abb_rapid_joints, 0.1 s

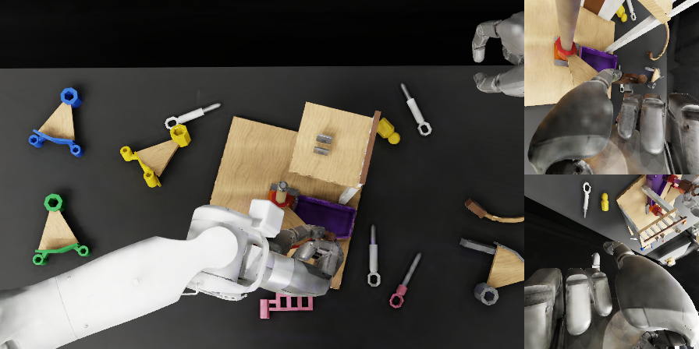R joints 101 -51 -16 70 -81 13 7, 583 -268 250, 1 26 -97, -100 6 0, 18, tips -47 -81 194, -43 -105 194, -26 -77 96, -8 -80 90, 10 -86 79. L joints 63 -38 3 100 141 -37 18, 346 -67 127, 62 -59 -51, -68 -73 2, 13, tips -44 84 190, -43 106 191, -25 79 99, -6 81 93, 14 87 84. Camera 260 33 1030, 20 0 -98, 2 -100 0
T_ROB_R: MoveAbsJ [101.0,-51.4,-15.8,70.2,-81.2,12.9,7.1], vmax, fine, tool0;
T_ROB_R: g_MoveTo 18.3;
T_ROB_R: Set_thumb [-46.7,-80.6,194.0];
T_ROB_R: Set_index [-43.0,-105.0,193.5];
T_ROB_R: Set_middle [-26.4,-77.1,95.7];
T_ROB_R: Set_ring [-8.3,-80.1,90.2];
T_ROB_R: Set_little [9.9,-86.2,79.1];
T_ROB_L: MoveAbsJ [62.9,-38.2,3.0,100.0,140.7,-36.5,18.5], vmax, fine, tool0;
T_ROB_L: g_MoveTo 13.4;
T_ROB_L: Set_thumb [-43.6,84.3,190.3];
T_ROB_L: Set_index [-42.9,105.6,191.0];
T_ROB_L: Set_middle [-24.8,79.4,98.6];
T_ROB_L: Set_ring [-5.6,81.1,93.1];
T_ROB_L: Set_little [13.8,86.8,83.6];

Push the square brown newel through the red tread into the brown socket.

T_ROB_R: g_MoveTo 20.0;
T_ROB_R: Set_thumb [-46.4,-81.3,193.7];
T_ROB_R: Set_index [-42.9,-104.7,193.3];
T_ROB_R: Set_little [9.9,-86.3,79.0];
T_ROB_L: MoveAbsJ [62.5,-38.0,2.8,99.6,140.0,-36.6,18.0], vmax, fine, tool0;
T_ROB_L: g_MoveTo 0.0;
T_ROB_L: Set_thumb [-43.6,84.2,190.4];
T_ROB_L: Set_index [-42.9,105.5,191.0];
